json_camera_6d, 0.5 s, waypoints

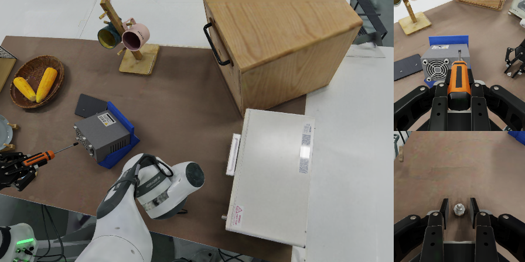R -196 222 943, -56 31 77, -2 -93 36, 31. L -474 87 772, 69 -37 62, 67 65 -35, 25. Camera 924, -18 -35 -92
{"right": {"position": [-0.196, 0.222, 0.943], "rotation": [-0.825, -0.187, -0.533, -0.020, -0.934, 0.357], "gripper": 0.031}, "left": {"position": [-0.474, 0.087, 0.772], "rotation": [0.277, -0.661, -0.697, 0.673, 0.651, -0.351], "gripper": 0.025}}

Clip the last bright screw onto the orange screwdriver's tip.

{"right": {"position": [-0.196, 0.221, 0.940], "rotation": [-0.825, -0.187, -0.534, -0.018, -0.934, 0.356], "gripper": 0.000}, "left": {"position": [-0.474, 0.087, 0.772], "rotation": [0.277, -0.661, -0.697, 0.673, 0.652, -0.351], "gripper": 0.000}}
